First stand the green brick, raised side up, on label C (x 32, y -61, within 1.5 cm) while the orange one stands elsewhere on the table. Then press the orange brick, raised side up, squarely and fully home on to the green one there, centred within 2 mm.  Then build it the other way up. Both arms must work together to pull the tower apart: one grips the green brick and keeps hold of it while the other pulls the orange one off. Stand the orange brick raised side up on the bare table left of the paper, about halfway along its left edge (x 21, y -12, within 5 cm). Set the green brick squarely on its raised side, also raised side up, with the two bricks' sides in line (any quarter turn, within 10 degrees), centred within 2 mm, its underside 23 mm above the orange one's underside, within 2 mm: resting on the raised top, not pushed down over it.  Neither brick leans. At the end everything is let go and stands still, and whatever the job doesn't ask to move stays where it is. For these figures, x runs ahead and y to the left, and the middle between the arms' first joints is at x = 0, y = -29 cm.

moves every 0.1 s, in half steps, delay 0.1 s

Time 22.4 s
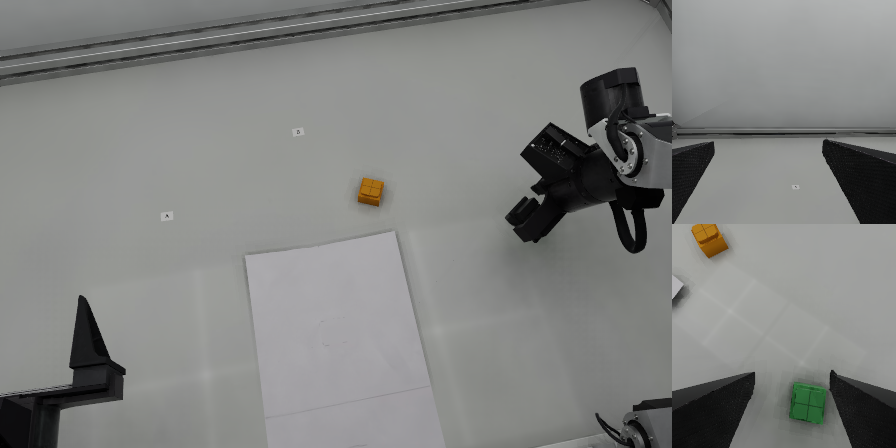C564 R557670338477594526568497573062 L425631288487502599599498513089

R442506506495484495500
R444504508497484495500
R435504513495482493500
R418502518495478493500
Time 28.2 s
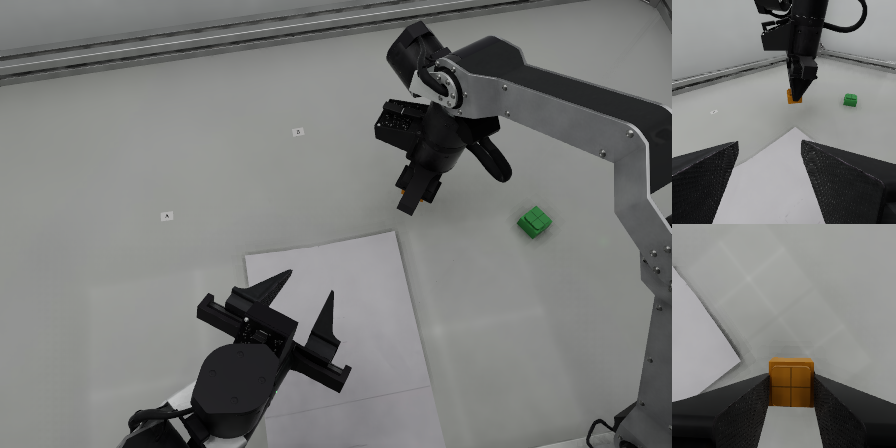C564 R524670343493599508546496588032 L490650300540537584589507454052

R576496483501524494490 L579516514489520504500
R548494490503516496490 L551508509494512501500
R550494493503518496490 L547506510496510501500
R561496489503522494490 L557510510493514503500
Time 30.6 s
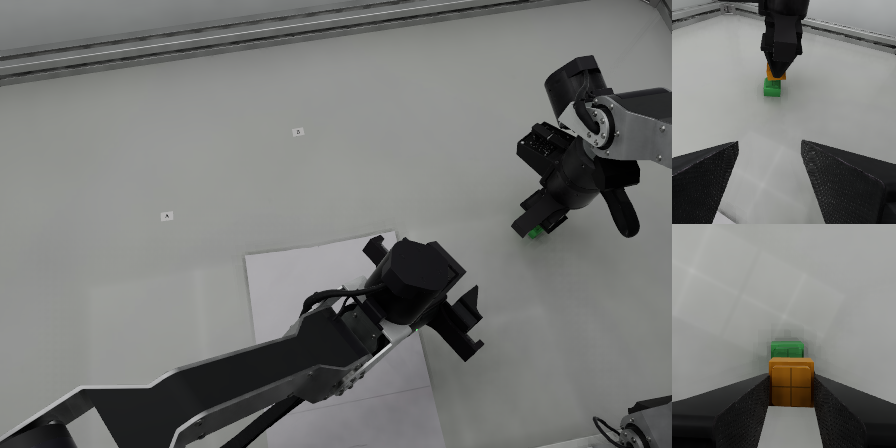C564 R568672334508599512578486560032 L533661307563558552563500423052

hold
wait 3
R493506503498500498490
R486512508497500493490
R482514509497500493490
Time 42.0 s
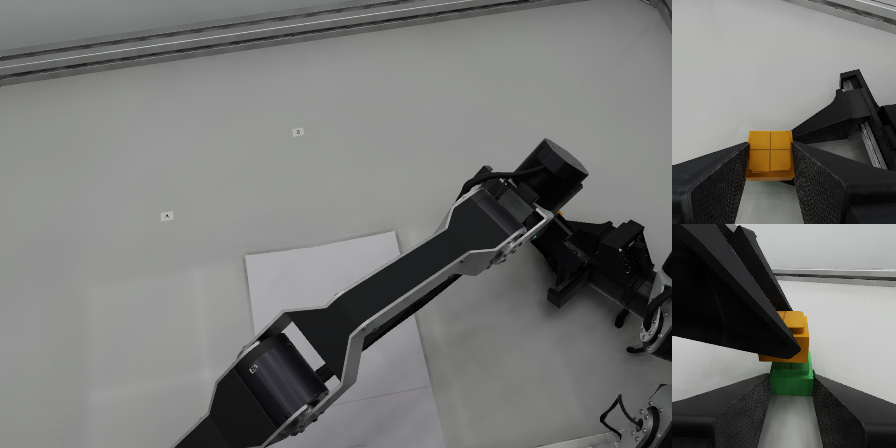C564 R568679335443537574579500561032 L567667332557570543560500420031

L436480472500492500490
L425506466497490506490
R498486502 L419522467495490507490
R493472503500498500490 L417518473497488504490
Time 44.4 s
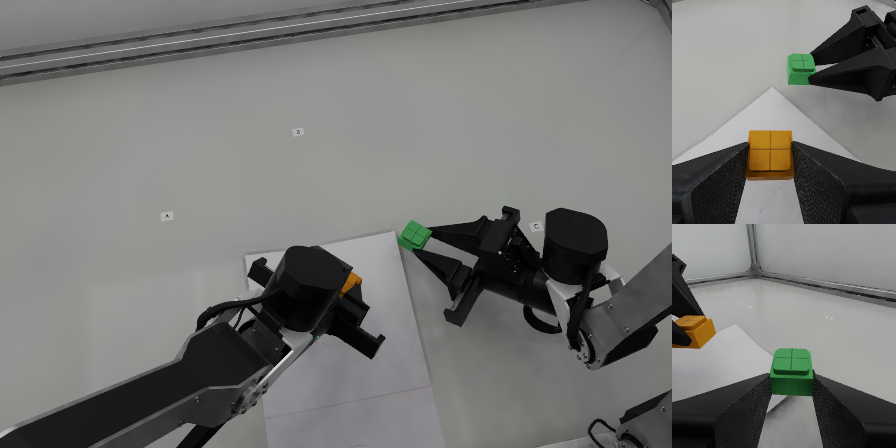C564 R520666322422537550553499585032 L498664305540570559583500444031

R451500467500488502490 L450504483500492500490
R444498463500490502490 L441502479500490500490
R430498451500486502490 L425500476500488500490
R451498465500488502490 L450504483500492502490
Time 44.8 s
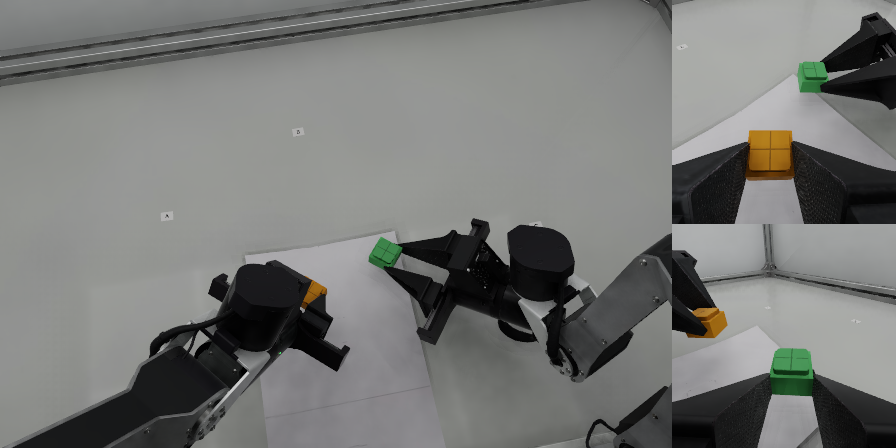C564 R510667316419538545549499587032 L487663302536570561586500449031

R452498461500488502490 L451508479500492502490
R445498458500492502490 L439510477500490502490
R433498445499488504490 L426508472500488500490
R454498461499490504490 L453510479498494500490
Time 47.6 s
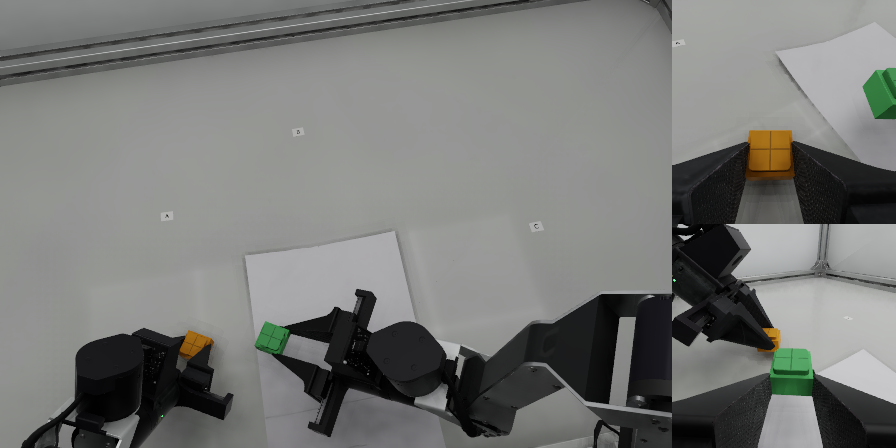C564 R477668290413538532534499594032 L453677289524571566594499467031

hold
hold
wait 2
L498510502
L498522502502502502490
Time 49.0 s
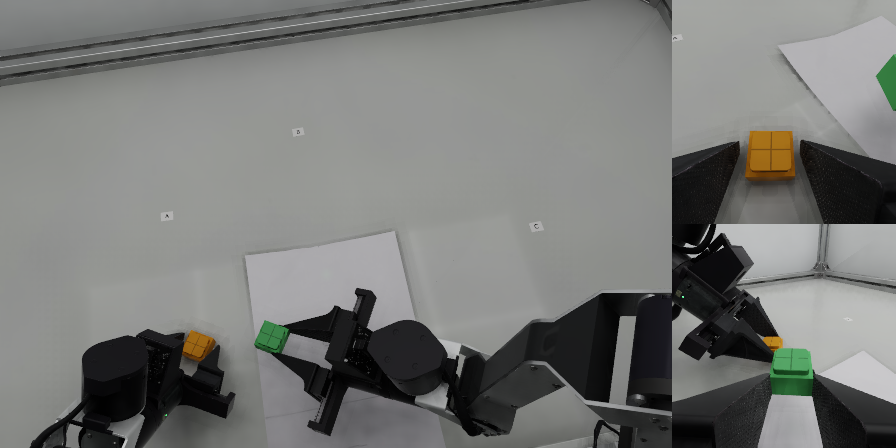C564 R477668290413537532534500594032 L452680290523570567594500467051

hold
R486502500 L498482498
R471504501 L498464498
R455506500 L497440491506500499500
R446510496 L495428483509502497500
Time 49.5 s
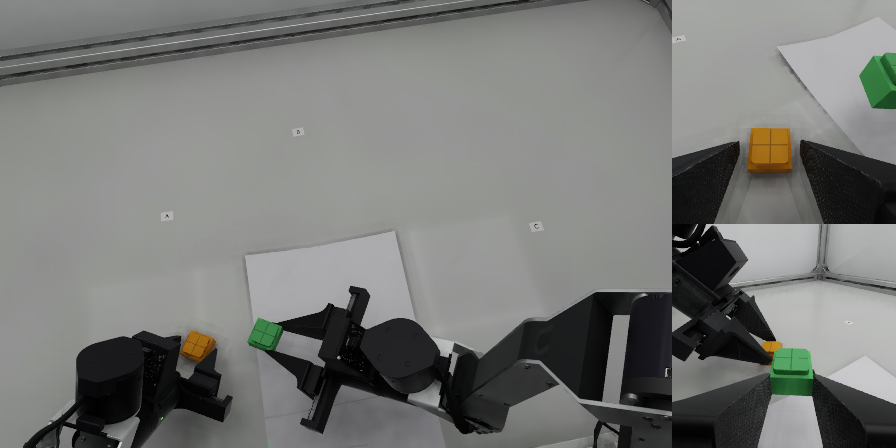C564 R473667291412536532535500594032 L452675288523571567595500467051

R450510493 L493438481509500496500
R448510495 L493454481509500496500
R450510495 L496468479507502497500
R452510495 L495472481507502497500
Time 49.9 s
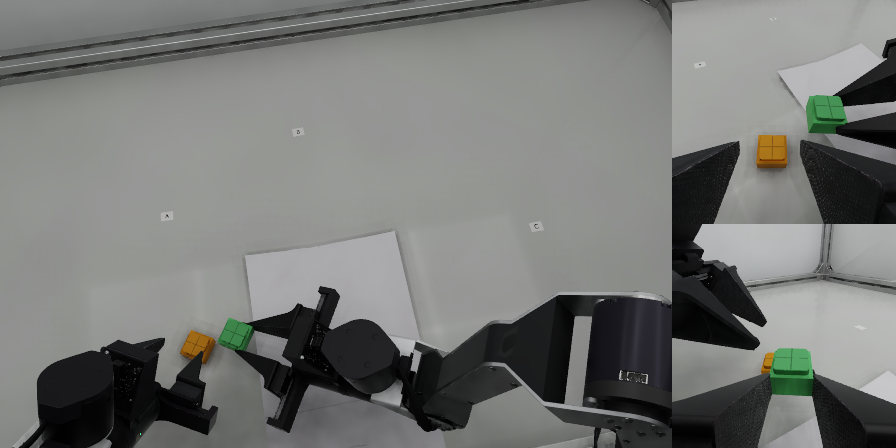C564 R465669291412536532534500594032 L450666285523567571595501468051

R460510495 L497478483
R472508495 L498484489
R478508496 L499486492504502499500
R480508496 L499484492
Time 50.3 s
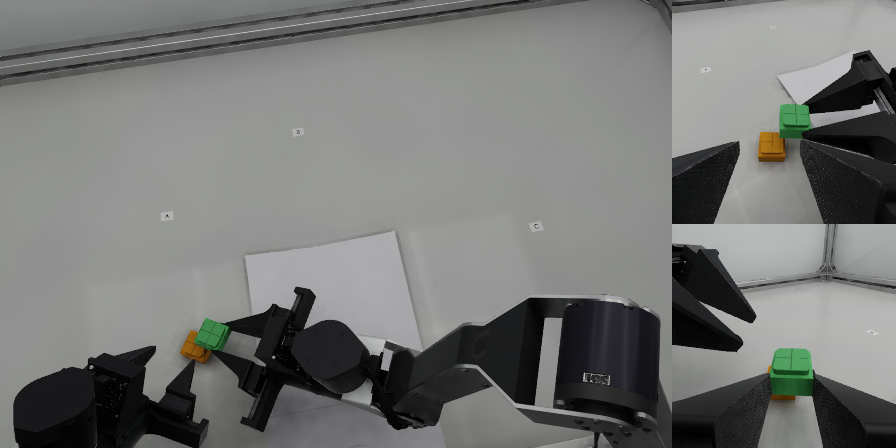C564 R458669291412536532534500594032 L449663282524565572595500468051

R482510497 L501486492
R482510497 L501488492502502498500
R482510497 L501486494
R485506495 L501486494503502496500
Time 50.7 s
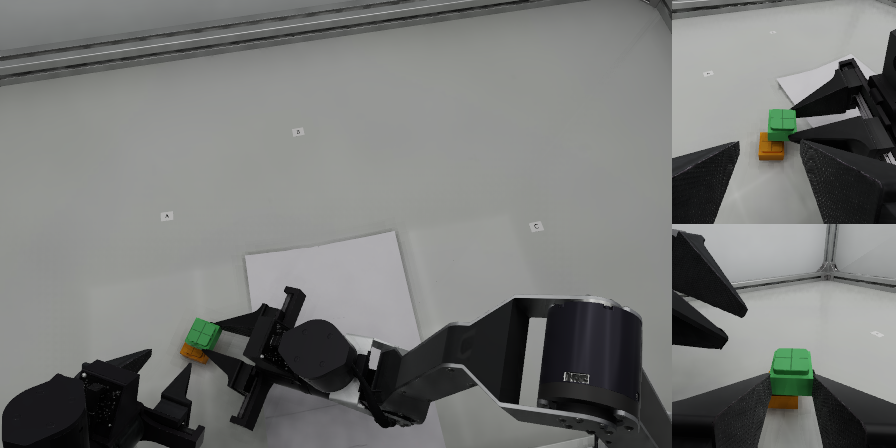C564 R455671291412536532534500594032 L449661280524564573595500468051

R492504497 L501494496
R497500495 L500500500502500500500
R499500496
R499500496
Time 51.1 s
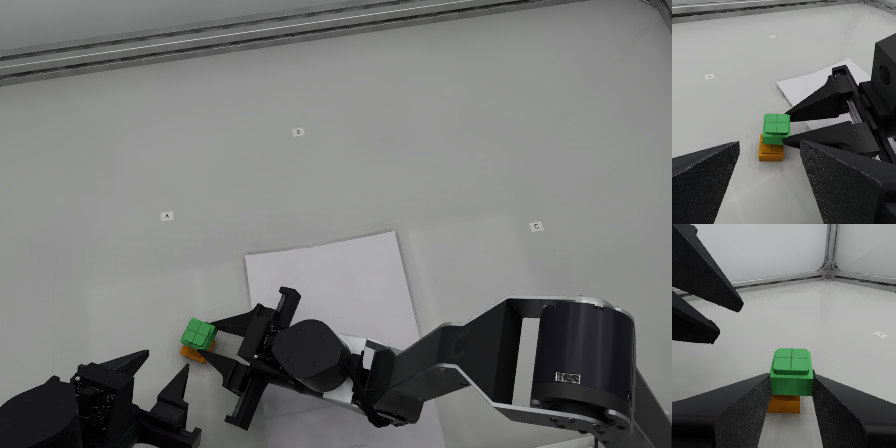C564 R454671292412536532534500594032 L449660280525562574595500468051

R499502496
R498502498
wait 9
R495502495
R491506492
R488508490
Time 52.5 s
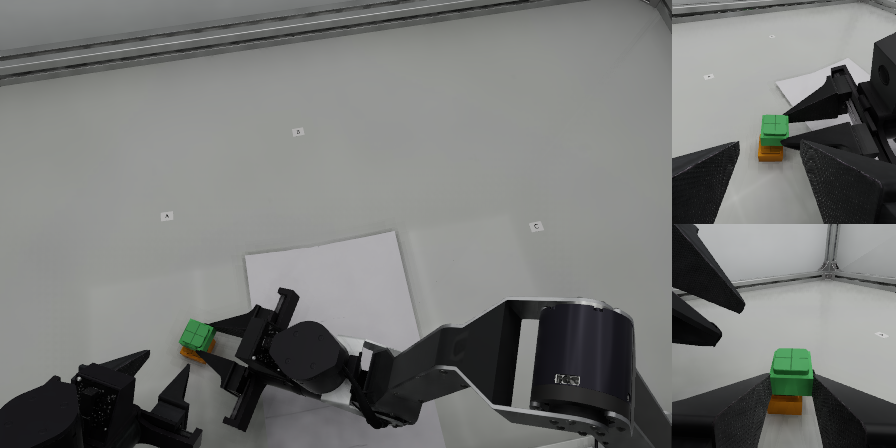C564 R453671291412536532534500594032 L449660280525562574595500468051

R493508495
R496510497
R498512500
R500510500
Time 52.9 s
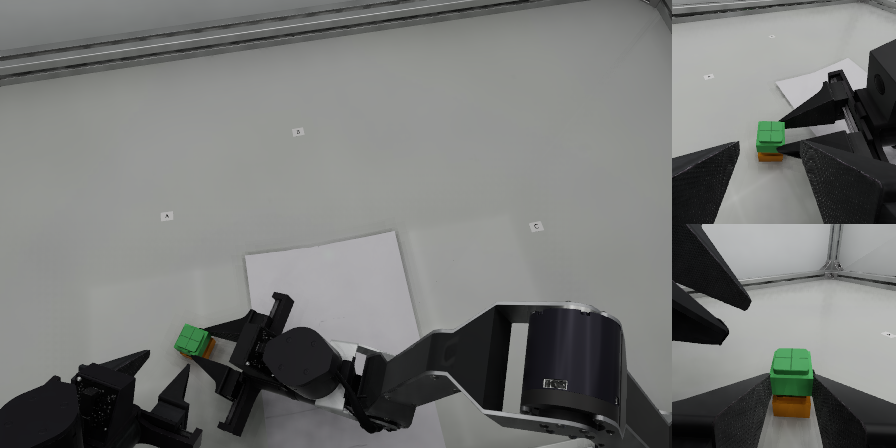C564 R452672290413537532534500594032 L449660280525562574595500468051

R500506500
hold
hold
hold
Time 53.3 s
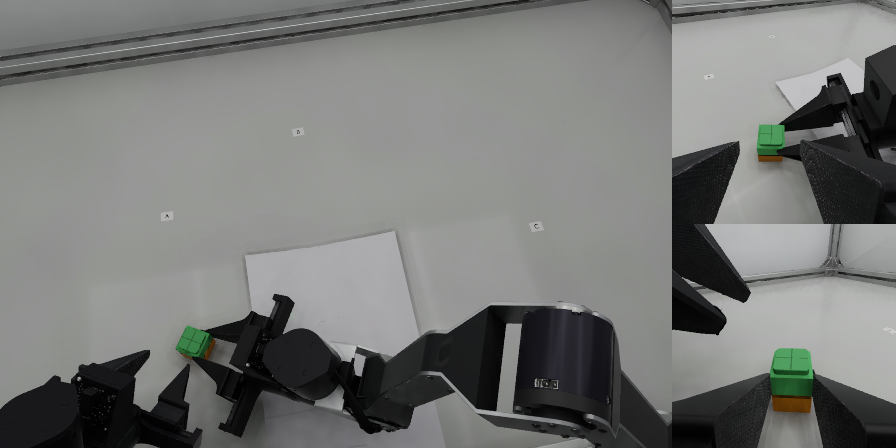C564 R452674290413537532534500594032 L449660280525562574595500468051

hold
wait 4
R500500500500498502525
R500500500500498502525
R502502500500500500521
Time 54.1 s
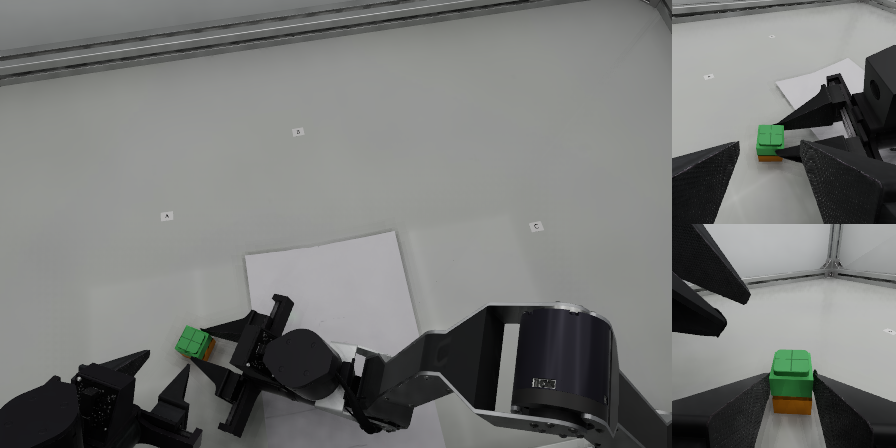C564 R452673290412536531534500594044 L449660280525562574595500468051

hold
hold
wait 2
R511490498
R521478494
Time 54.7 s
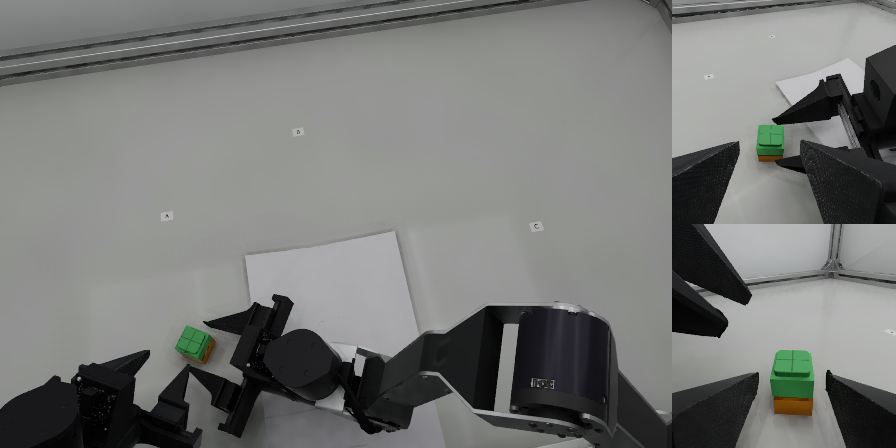C564 R452673290412536531534500594056 L449660280525562574595500468051

R537454488
R546438484
R544440483
R535452486500498500500
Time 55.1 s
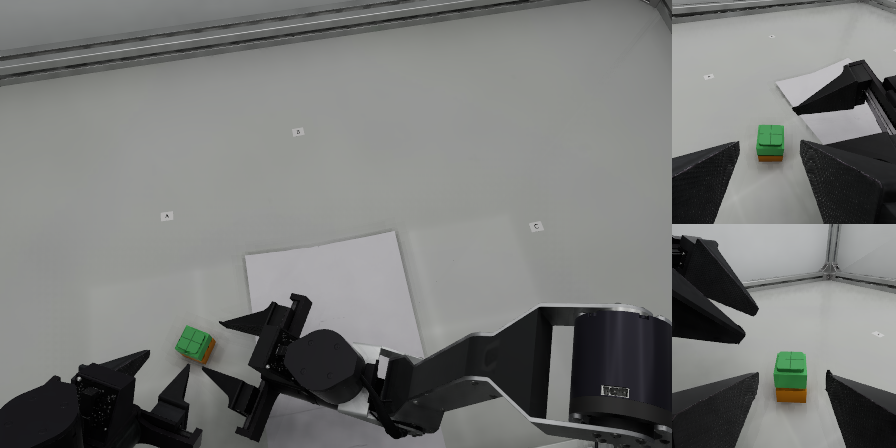C564 R458667288413537531534500594056 L449660280525562574595500468051

R518472491
R503482496502500502500
R498490498
R499498496
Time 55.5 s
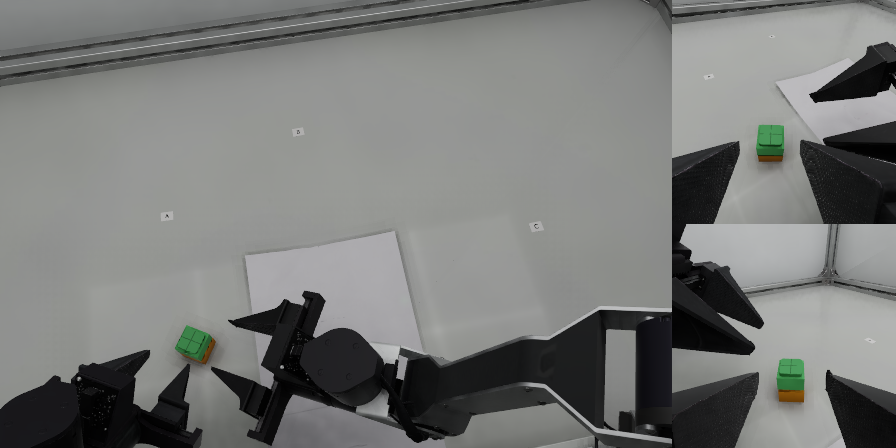C564 R462662287412537532534500594056 L449660280525562574595500468051

hold
hold
hold
hold
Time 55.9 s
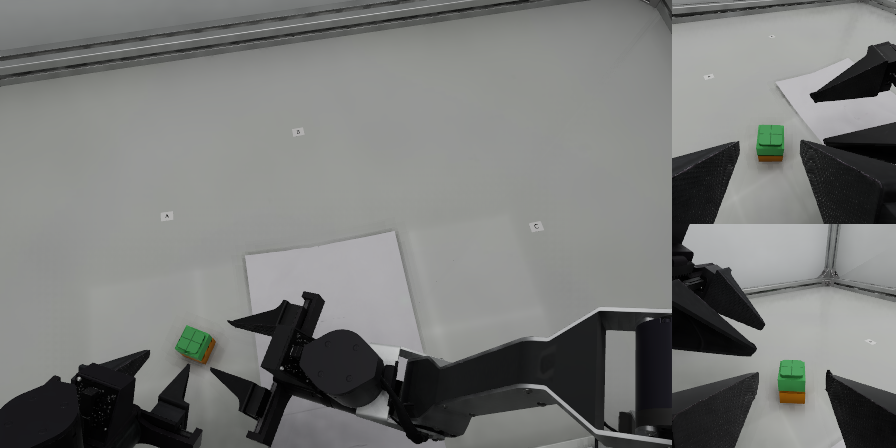C564 R461662287412536532534500594056 L449660280525562574595500468051

hold
hold
hold
hold
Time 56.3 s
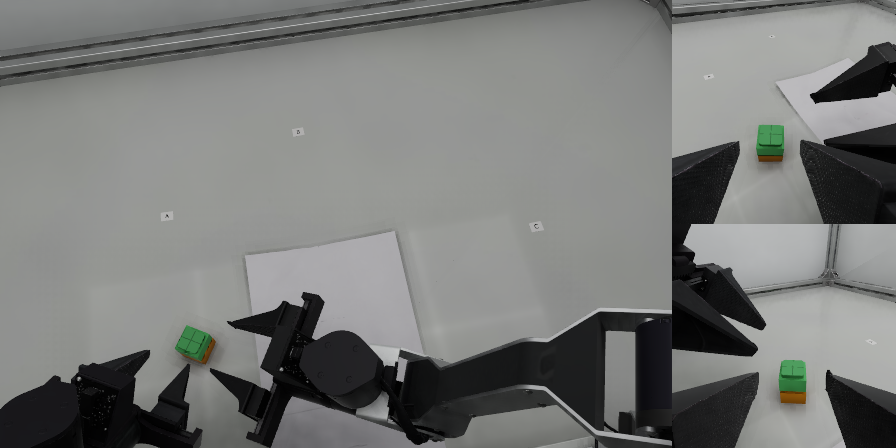C564 R461662286412536531534500594056 L449660280525562574595500468051

hold
hold
hold
hold
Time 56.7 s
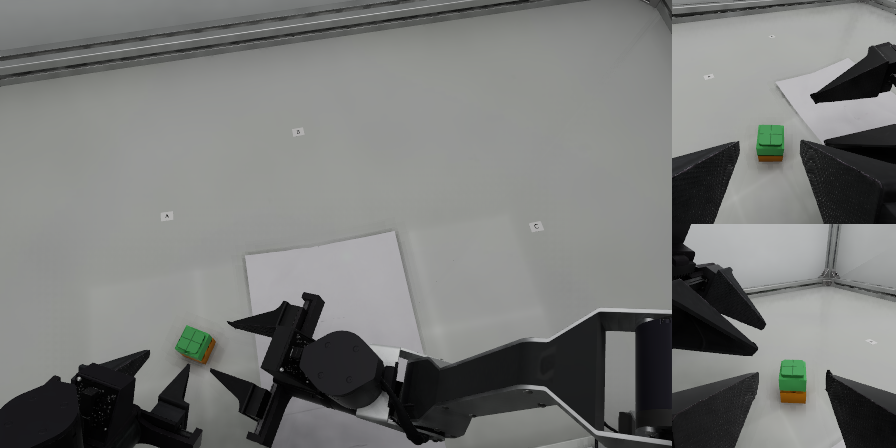C564 R461662286412537531534500594056 L449660280525562574595500468051

done
